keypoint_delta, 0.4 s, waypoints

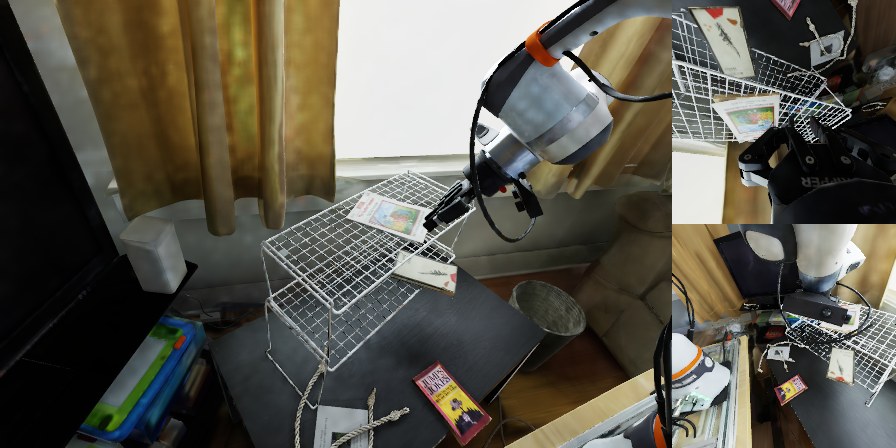R 226 400 538, -54 84 2, -34 -19 -92, 34. Camera 868, 4 62 79, 100 -7 0

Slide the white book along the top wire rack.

R423502548497504506533511448
